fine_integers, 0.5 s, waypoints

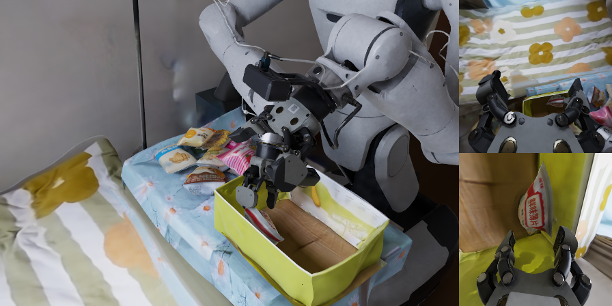R 416 105 106, 45 33 -83, 88 -2 47, 81. L 553 237 366, 79 -12 -61, -16 -99 -1, 121. Camera 847 598 711, -48 -67 -57, -81 58 0
41584,10477,10576,19824,21232,8712,8061,55255,23653,36638,27509,-2276,13646,12060

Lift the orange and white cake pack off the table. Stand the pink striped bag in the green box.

39982,-251,20078,19159,23199,9154,8157,48286,14441,31226,28384,-6911,10089,12060
